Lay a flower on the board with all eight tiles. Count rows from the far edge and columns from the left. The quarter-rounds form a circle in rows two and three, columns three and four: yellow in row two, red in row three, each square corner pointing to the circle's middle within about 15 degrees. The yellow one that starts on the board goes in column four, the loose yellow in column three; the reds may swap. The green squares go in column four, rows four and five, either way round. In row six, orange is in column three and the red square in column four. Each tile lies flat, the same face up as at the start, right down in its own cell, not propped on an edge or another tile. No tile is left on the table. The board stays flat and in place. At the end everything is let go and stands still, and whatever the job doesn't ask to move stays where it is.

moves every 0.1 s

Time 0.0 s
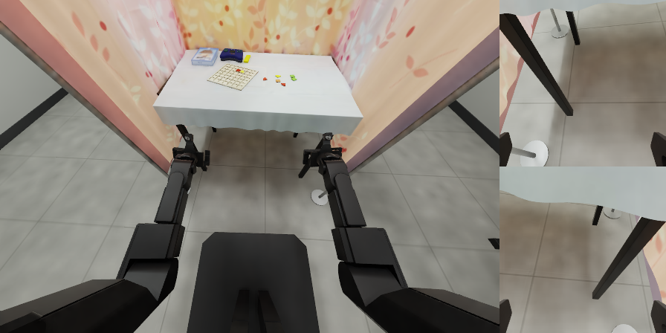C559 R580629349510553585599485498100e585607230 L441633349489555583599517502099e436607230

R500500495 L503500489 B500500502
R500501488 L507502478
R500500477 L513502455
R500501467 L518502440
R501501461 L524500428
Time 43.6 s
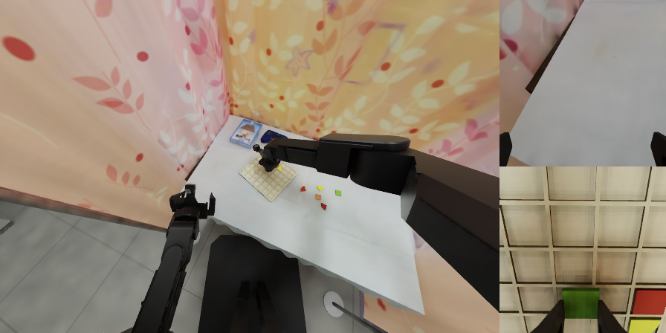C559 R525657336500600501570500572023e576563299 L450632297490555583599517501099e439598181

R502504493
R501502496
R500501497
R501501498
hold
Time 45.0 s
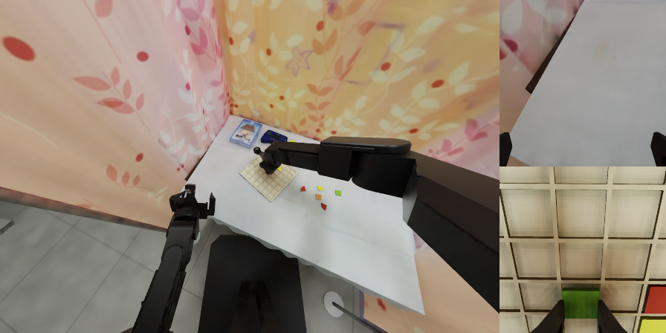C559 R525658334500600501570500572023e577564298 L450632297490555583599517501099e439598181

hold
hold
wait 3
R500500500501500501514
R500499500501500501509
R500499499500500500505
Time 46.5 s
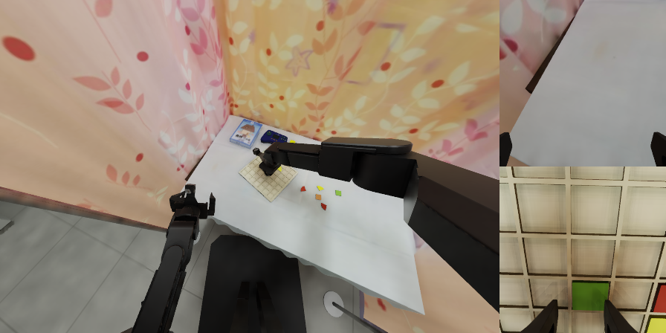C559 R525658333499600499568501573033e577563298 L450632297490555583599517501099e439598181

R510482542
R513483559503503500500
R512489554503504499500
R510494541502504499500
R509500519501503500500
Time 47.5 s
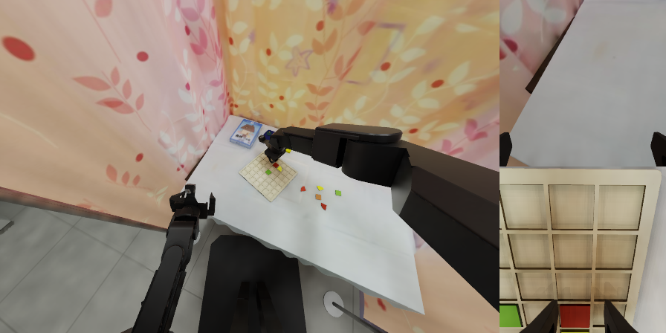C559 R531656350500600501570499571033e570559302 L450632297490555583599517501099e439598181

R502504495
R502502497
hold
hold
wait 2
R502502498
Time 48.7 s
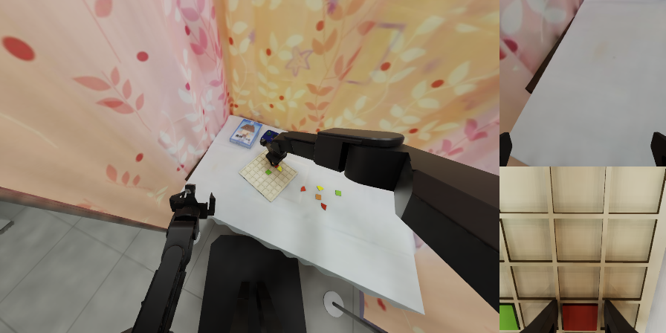C559 R533659347499600501570500571033e572561300 L450632297490555583599517501099e439598181

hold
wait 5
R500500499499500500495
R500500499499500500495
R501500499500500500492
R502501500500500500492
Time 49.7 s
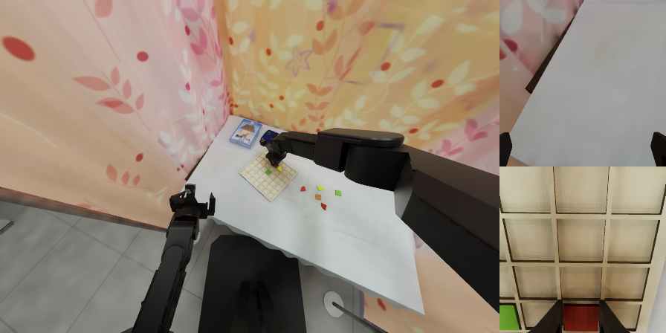C559 R533659347499600501570500572024e572561300 L450632297490555583599517501099e439598181

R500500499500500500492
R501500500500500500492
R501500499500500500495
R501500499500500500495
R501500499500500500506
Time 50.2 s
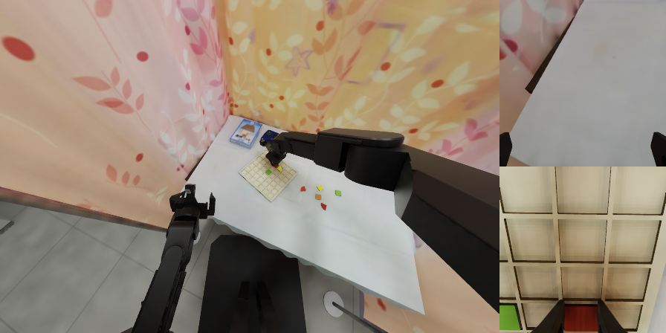C559 R533659347499600501570500572023e572561300 L450632297490555583599517501099e439598181

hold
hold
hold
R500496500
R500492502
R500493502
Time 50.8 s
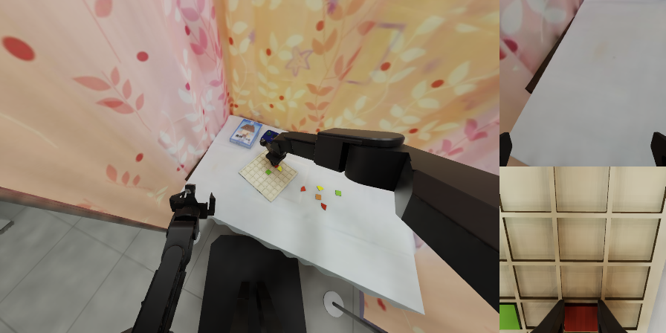C559 R533659347499600501570500571023e572561300 L450632297490555583599517501099e439598181

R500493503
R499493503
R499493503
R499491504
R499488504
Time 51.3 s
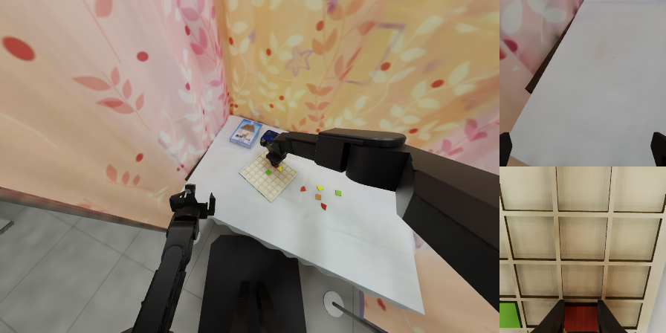C559 R533659346499600501570500572023e573561300 L450632297490555583599517501099e439598181

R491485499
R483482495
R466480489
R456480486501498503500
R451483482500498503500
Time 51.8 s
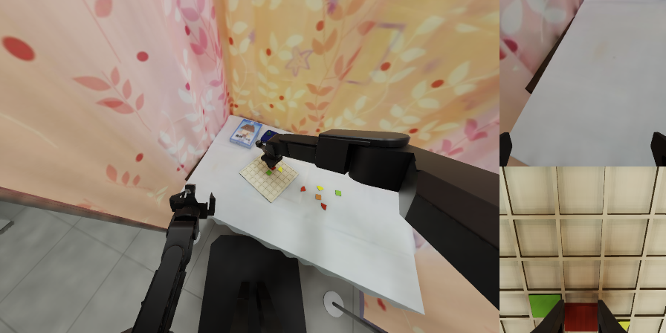C559 R526655341502600501572498569023e574561300 L450632297490555583599517501099e439598181

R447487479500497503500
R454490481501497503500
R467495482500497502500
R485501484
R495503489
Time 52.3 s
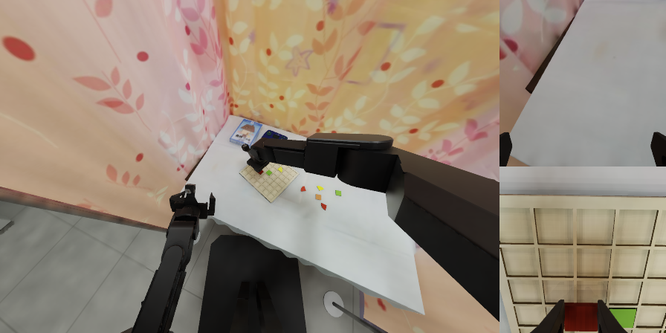C559 R511653333500600501570500571023e568563300 L450632297490555583599517501099e439598181

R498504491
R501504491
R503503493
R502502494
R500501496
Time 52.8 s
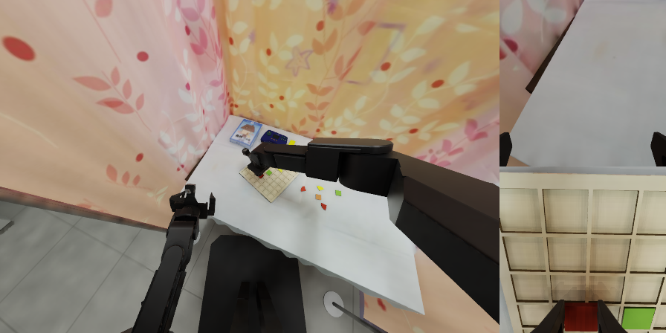C559 R512656330500600501570500571023e570565299 L450632297490555583599517501099e439598181

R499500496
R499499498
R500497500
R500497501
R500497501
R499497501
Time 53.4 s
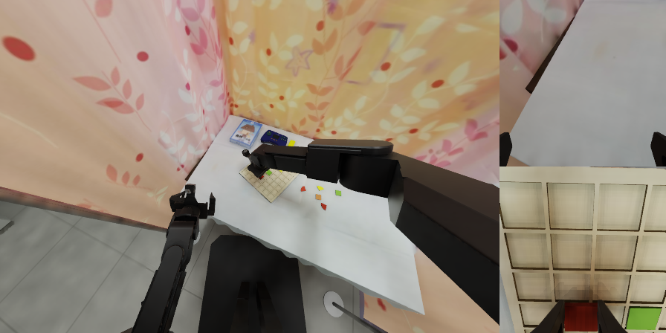C559 R512656329500600500570500571023e570566298 L450632297490555583599517501099e439598181

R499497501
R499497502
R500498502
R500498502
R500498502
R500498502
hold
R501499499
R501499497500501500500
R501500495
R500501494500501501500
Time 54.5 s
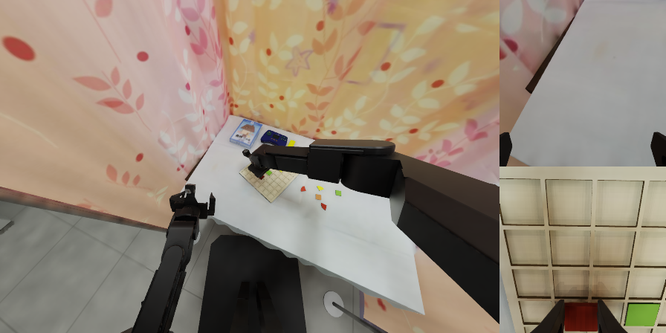C559 R512656329500600502571499571023e571566298 L450632297490555583599517501099e439598181

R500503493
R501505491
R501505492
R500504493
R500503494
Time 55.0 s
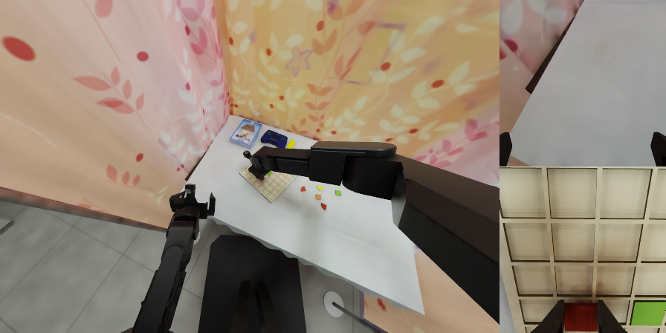C559 R513657327499600502571499570023e572567297 L450632297490555583599517501099e439598181

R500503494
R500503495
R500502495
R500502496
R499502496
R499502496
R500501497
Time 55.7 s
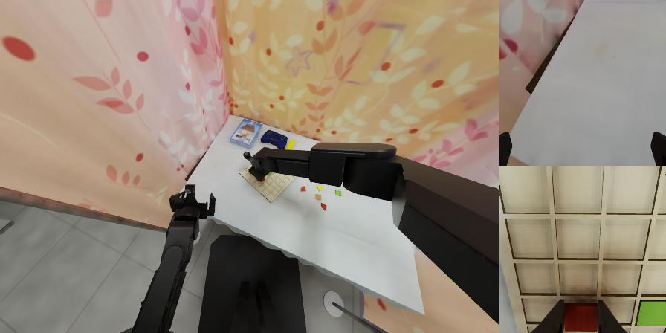C559 R513657326499600501571500570023e572567297 L450632297490555583599517501099e439598181

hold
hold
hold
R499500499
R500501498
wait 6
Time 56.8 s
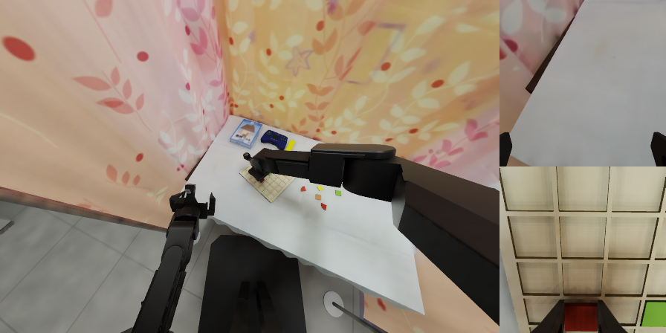C559 R513658325499600501571500570023e572568297 L450632297490555583599517501099e439598181

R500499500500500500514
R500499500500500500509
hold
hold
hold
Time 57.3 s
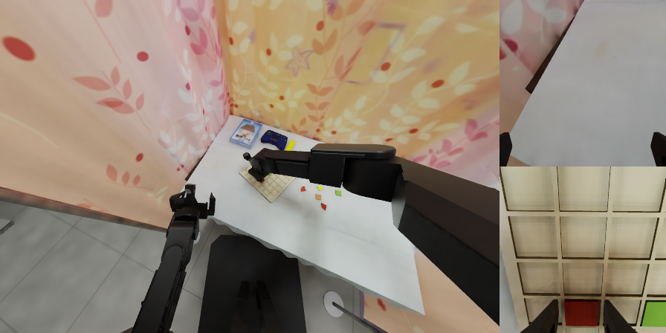C559 R513658325499600501571500570032e572568297 L450632297490555583599517501099e439598181

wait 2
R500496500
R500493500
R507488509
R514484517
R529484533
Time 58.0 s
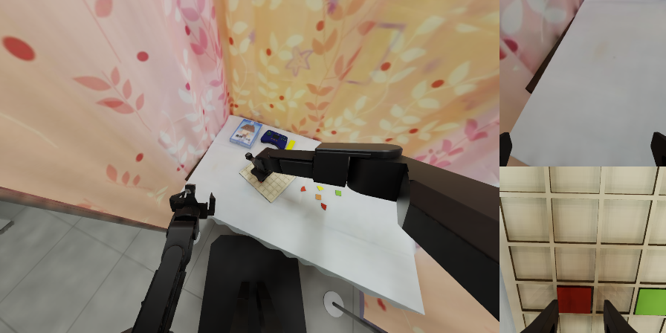C559 R516656325499600499569502572032e575566297 L450632297490555583599517501099e439598181

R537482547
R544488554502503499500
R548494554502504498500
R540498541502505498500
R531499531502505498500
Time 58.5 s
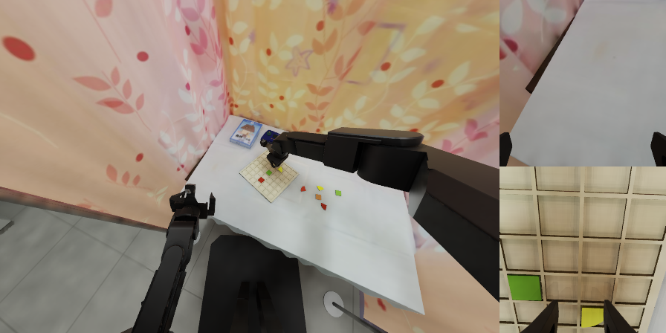C559 R534654343499600499569501572032e580559300 L450632297490555583599517501099e439598181

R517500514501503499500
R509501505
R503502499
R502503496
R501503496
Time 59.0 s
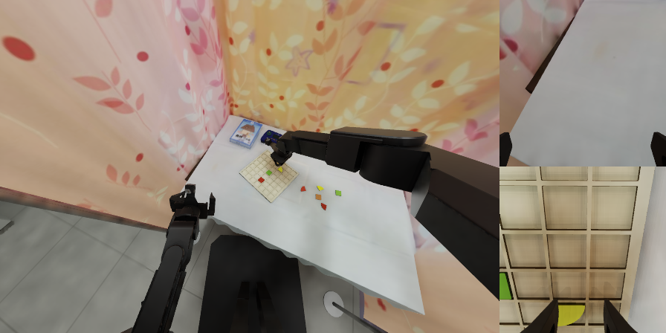C559 R538655345500600501571499570032e581559299 L450632297490555583599517501099e439598181

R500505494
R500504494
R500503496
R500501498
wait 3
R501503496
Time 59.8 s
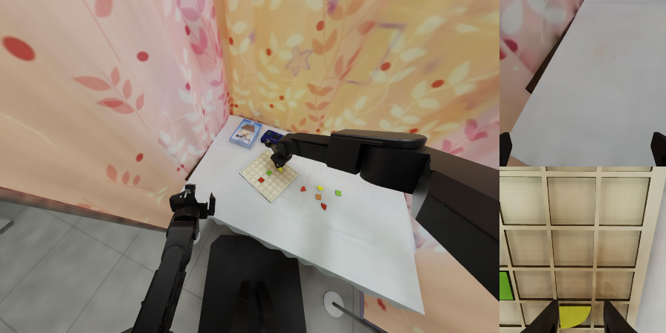C559 R538657343499600501571500570032e581560299 L450632297490555583599517501099e439598181

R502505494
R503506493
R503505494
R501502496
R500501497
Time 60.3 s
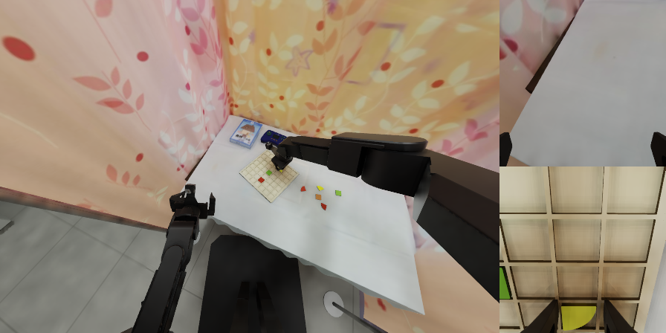C559 R539659341499600501571500570032e582561298 L450632297490555583599517501099e439598181

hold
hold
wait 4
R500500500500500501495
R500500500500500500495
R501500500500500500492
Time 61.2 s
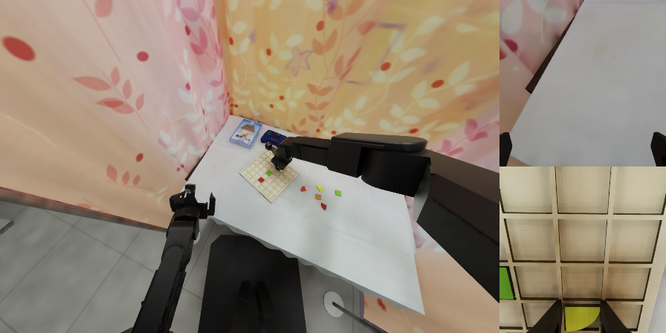C559 R539659341499600501571500571025e582561298 L450632297490555583599517501099e439598181

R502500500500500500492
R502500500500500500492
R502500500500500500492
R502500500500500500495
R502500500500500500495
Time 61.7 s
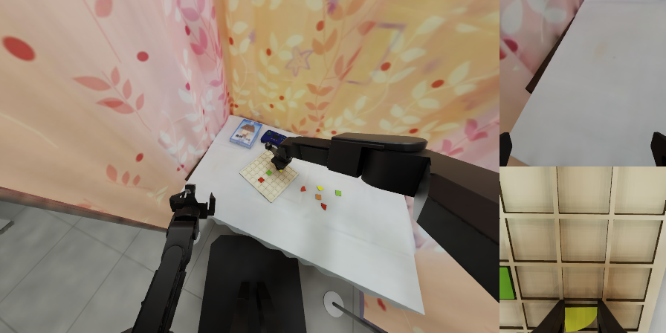C559 R539659341499600501571500571023e582561298 L450632297490555583599517501099e439598181

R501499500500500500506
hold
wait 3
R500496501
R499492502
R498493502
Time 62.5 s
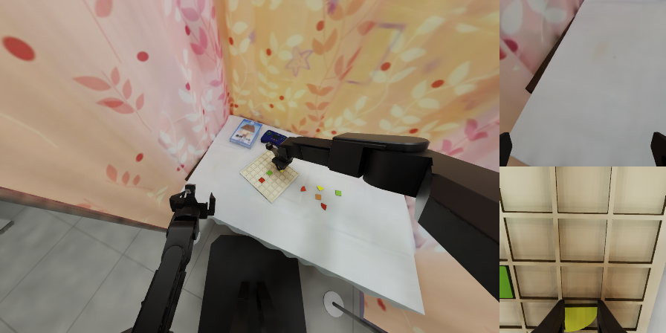C559 R540659340499600501571500570023e583561297 L450632297490555583599517501099e439598181

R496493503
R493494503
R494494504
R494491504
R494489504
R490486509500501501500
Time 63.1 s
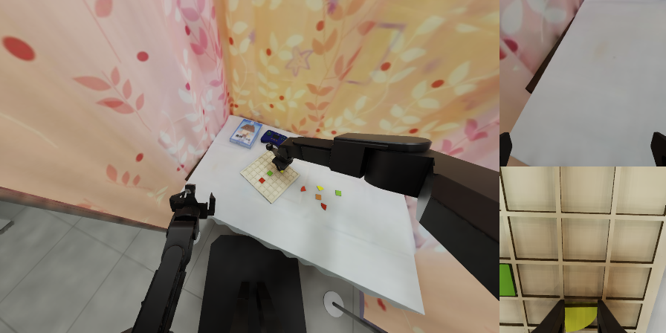C559 R540658339500600499571500570023e583561298 L450632297490555583599517501099e439598181

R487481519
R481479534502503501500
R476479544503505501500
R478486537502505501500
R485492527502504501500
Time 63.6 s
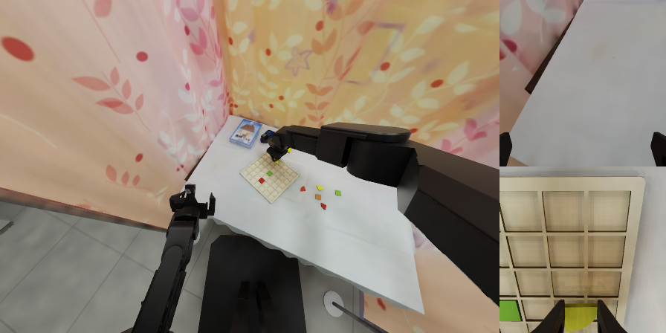C559 R533654350500600500573500568023e573558302 L450632297490555583599517501099e439598181

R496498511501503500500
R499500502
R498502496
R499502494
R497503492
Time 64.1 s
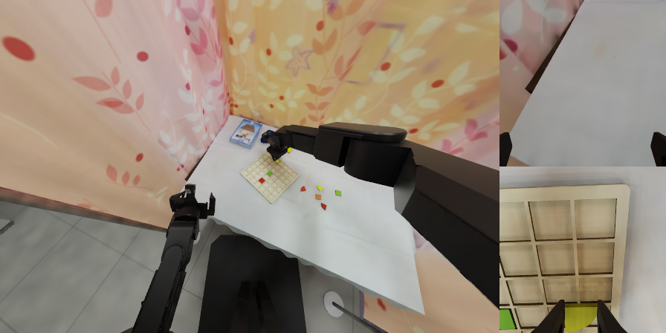C559 R535654351501600501575499566023e572559302 L450632297490555583599517501099e439598181

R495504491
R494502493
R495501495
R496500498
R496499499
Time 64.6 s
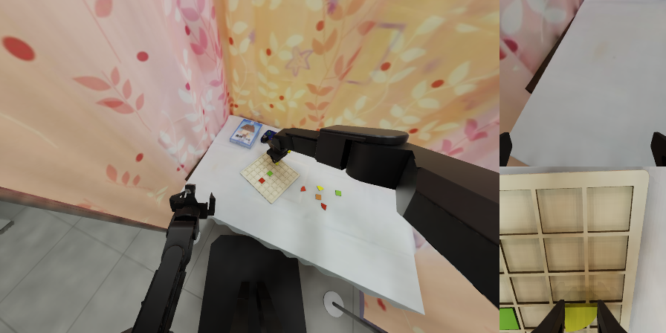C559 R534656349500600501575499566023e573560301 L450632297490555583599517501099e439598181

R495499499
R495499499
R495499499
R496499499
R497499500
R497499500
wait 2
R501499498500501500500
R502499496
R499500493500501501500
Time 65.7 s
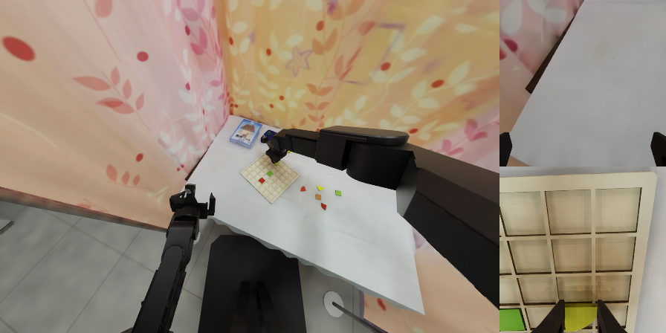C559 R533656348500600501576499566023e574560301 L450632297490555583599517501099e439598181

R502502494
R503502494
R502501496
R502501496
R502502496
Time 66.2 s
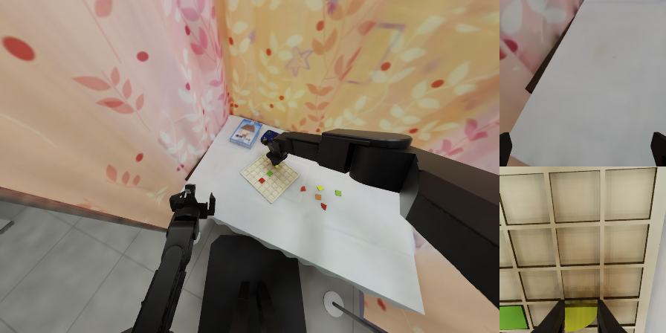C559 R534657346500600501576500565023e576561300 L450632297490555583599517501099e439598181

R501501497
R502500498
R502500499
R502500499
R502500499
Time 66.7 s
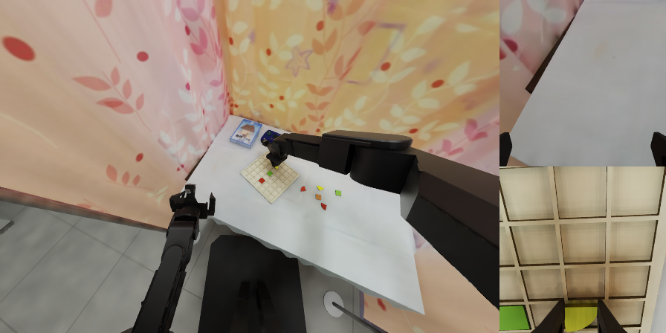C559 R534658345499600501576500565023e576562299 L450632297490555583599517501099e439598181

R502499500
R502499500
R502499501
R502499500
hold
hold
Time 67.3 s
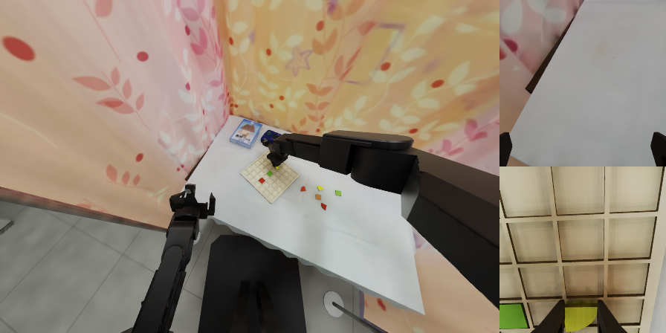C559 R534658344499600501576500565023e577562299 L450632297490555583599517501099e439598181

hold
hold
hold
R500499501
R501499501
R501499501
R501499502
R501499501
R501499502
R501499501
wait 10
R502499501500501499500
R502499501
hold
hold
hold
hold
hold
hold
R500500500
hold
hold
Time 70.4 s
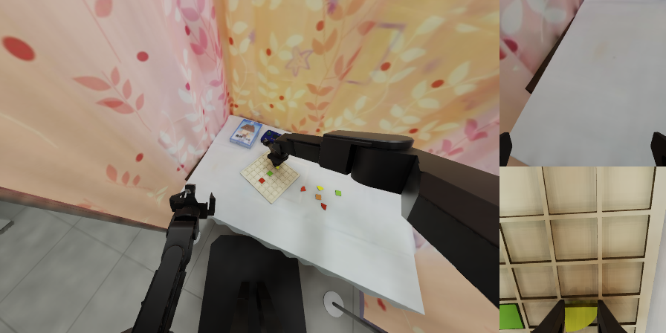C559 R535658345500600501577499564023e577562299 L450632297490555583599517501099e439598181

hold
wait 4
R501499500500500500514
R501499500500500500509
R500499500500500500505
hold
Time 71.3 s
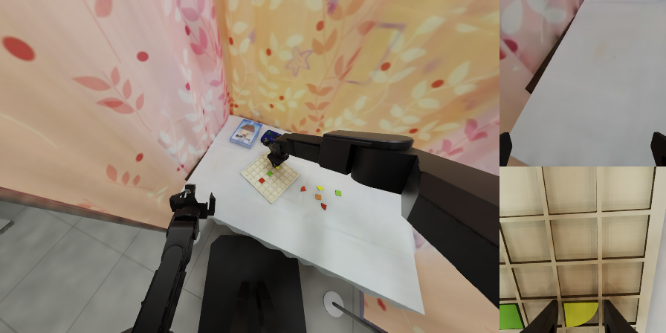C559 R535658345500600501577499564032e577562299 L450632297490555583599517501099e439598181

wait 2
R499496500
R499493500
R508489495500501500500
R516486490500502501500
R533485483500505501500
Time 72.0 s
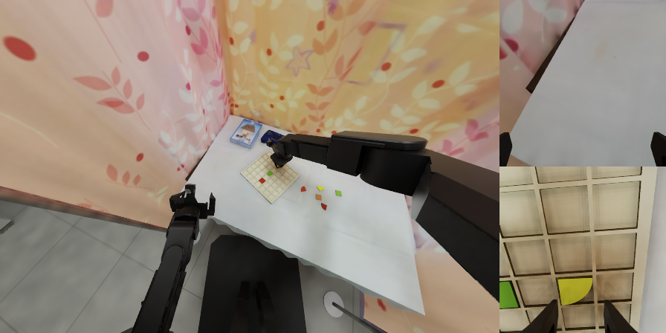C559 R541656342501600501579498561032e585561297 L450632297490555583599517501099e439598181

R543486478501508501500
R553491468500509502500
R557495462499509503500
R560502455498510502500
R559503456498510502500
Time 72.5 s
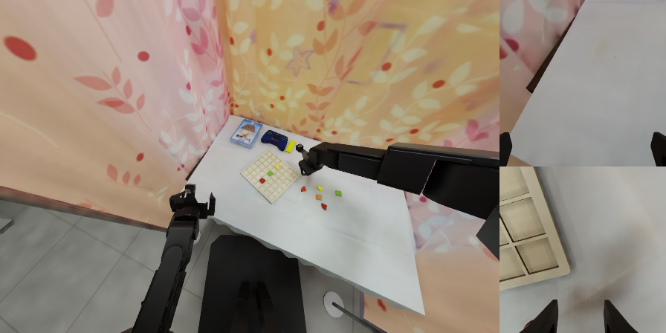C559 R569648327502600502589498545032e609552283 L447628296490555583599517501099e436594181

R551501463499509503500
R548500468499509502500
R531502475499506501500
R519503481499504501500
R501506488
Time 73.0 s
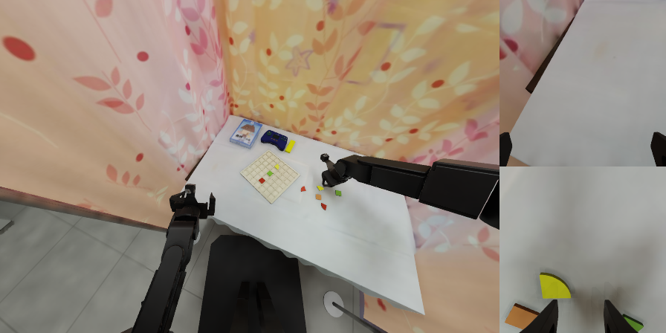C559 R591654316501600501594499533032e625553271 L450632297490555583599517501099e439598181

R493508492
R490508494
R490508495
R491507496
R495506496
